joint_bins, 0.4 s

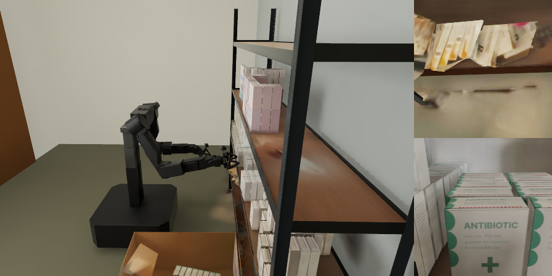R joints -34 11 -2 -70 -11 8 14, 787 -283 95, 100 5 2, 5 -100 -2, 94. L joints 5 -8 1 86 0 1 -35, 599 277 -138, 83 11 -55, 4 -99 -13, 99. Torso joints 180. Base. Camera 623 -1937 854, -2 94 -34, 100 2 0

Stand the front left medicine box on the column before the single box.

124 128 129 136 128 128 125 240 128 128 128 128 128 128 128 253 128 128 128 128
